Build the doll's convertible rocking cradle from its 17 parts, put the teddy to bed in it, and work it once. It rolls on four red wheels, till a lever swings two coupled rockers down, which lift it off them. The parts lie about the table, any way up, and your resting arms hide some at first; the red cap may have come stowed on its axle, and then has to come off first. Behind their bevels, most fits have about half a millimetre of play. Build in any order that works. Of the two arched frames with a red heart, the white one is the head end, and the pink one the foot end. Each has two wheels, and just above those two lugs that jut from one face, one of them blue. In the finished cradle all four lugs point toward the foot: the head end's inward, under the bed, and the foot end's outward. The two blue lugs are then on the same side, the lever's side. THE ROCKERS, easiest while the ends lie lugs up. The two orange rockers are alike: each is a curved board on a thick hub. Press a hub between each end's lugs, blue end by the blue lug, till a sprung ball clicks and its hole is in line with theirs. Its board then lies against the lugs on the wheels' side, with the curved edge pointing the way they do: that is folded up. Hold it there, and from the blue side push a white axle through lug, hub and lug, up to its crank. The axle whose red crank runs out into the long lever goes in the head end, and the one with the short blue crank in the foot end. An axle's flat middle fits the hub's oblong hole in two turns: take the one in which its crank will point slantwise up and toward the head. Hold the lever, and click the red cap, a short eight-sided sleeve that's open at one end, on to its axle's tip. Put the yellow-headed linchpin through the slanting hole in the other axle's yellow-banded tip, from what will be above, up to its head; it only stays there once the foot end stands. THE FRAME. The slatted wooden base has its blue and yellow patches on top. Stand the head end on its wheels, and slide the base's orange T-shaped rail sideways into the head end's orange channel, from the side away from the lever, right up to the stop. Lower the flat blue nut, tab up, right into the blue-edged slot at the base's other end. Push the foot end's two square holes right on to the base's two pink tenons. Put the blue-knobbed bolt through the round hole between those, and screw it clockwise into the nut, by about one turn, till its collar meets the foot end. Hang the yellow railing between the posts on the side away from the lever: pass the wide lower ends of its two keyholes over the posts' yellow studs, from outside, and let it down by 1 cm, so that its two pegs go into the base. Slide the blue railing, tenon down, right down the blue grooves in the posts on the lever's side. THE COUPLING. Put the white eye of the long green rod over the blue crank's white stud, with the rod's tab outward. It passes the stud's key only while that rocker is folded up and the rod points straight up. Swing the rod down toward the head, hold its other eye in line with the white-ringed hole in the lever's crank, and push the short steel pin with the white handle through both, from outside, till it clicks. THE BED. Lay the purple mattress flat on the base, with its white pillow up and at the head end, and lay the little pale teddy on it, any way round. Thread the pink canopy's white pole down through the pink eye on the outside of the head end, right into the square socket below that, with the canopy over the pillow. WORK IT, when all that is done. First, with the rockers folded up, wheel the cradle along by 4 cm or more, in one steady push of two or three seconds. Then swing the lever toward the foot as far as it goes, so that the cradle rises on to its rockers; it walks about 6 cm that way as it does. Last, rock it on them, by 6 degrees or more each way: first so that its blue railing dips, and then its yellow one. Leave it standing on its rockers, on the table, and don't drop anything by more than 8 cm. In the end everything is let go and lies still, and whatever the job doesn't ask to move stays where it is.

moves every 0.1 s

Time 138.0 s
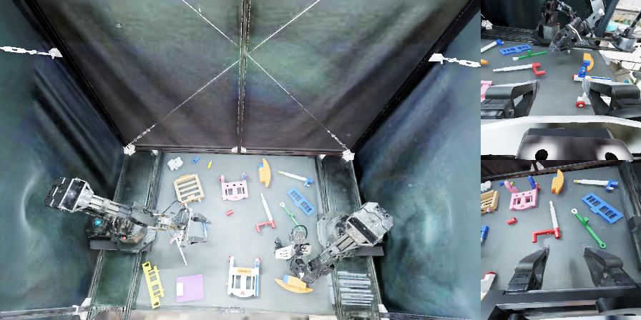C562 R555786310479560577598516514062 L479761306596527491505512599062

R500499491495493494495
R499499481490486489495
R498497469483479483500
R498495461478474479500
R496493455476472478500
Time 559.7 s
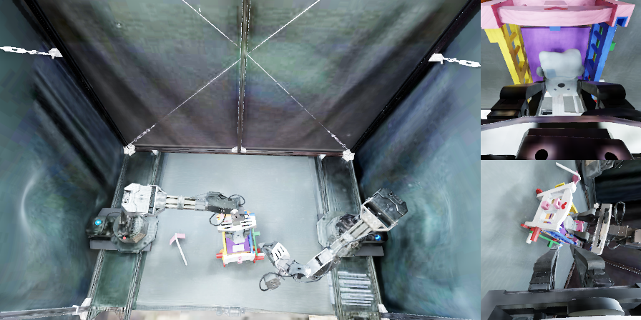C562 R527762292435563541457424548022 L506776302510596473401506486040

L497525500
L497522501
L497519500500500503490
L496515500500500503490
L496513501500500503490
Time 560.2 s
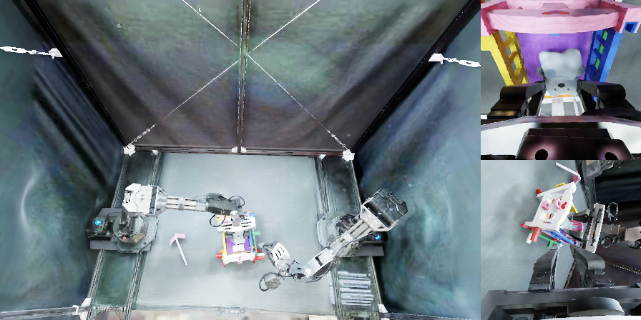C562 R527762292435563541457424548022 L506780302511596473401507486040

L496511500500500503490
L496510500500500503490
L496510500500500503490
L496510500500500503490
L497508499
L498505499
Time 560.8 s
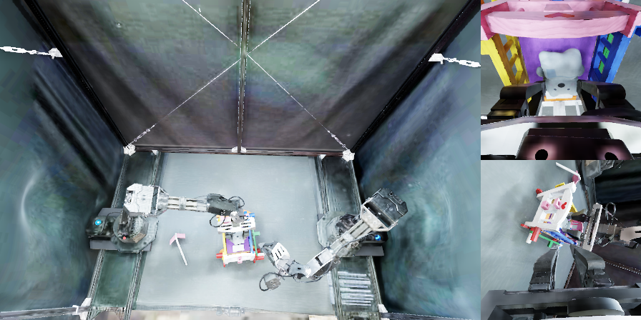C562 R527762292435563541457424548022 L505782302509596473401505486040

L499503500
hold
hold
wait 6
L500499500500500500514
L500500500500500500513
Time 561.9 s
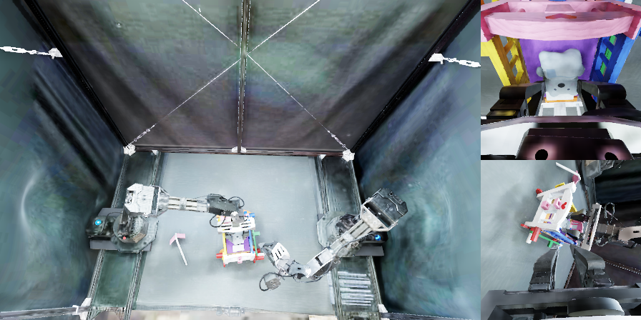C562 R527762292435563541457424548022 L505783302508596473401505486045

L500500500500500500511
hold
hold
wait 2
L499488503
L498476506
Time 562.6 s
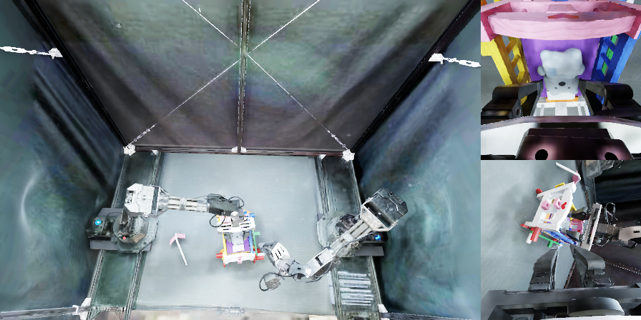C562 R527762292435563541457424548022 L504782302507596472401503487051

L496460508501502499500
L494449509502504498500
L480453492506516498500
L467461476510528499500
L455470464514538500500
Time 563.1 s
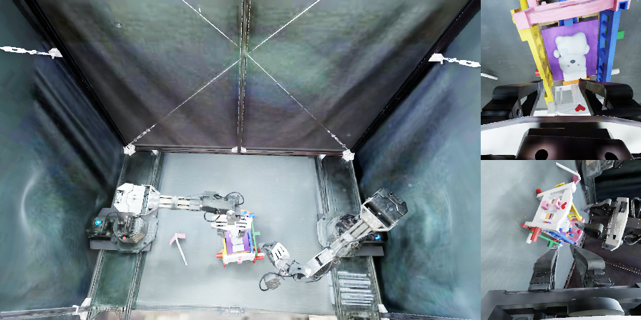C562 R527762292435563541457424548022 L496767300500598480400502510051

L447477460515543501500
L443489466517545502500
L443498472517546502500
L443509478518548503500
L443516482519549503500
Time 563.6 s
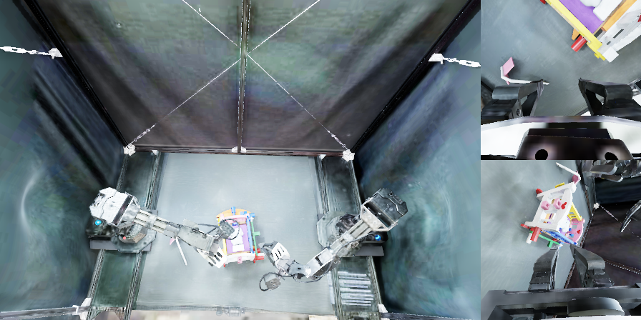C562 R527762292435563541457424548022 L472766286491599508432488572051

L445520489519550503500
L448520495519552503500
L453518502519552503500
L456517507519552503500
L462514510519552503500
